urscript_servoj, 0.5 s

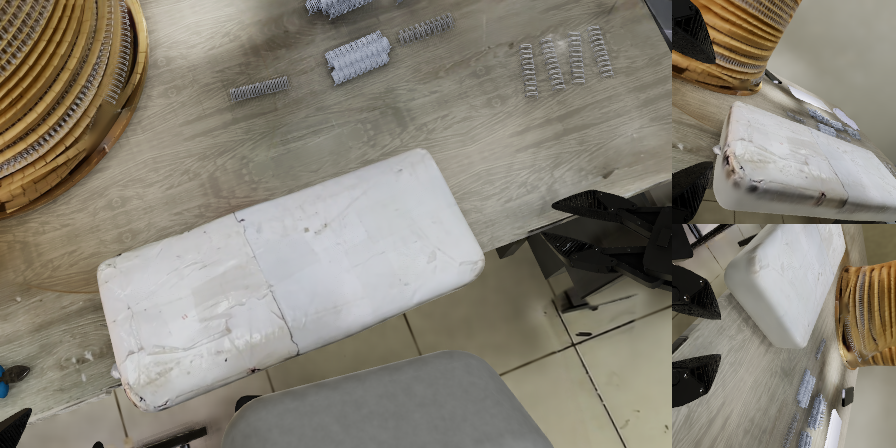R joints 15 -28 -25 -129 -7 34 81, 369 -232 76, 38 79 -48, 90 -43 0, 35. L joints 100 1 45 -137 -21 -49 6, 132 323 135, 93 -23 -30, -37 -49 -79, 92. Camera 143 4 869, 27 4 -96, 1 -100 -4
servoj([0.2616, -0.4910, -0.4363, -2.2470, -0.1200, 0.5883, 1.4059]) # right
rq_move(158) # right
servoj([1.7479, 0.0136, 0.7784, -2.3885, -0.3633, -0.8570, 0.0989]) # left
rq_move(0) # left

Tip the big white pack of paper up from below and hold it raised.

servoj([0.1855, -0.5127, -0.3212, -2.1631, -0.1090, 0.5322, 1.4043]) # right
rq_move(179) # right
servoj([1.4381, 0.0261, 0.5140, -2.2475, -1.4194, -0.7510, 0.8062]) # left
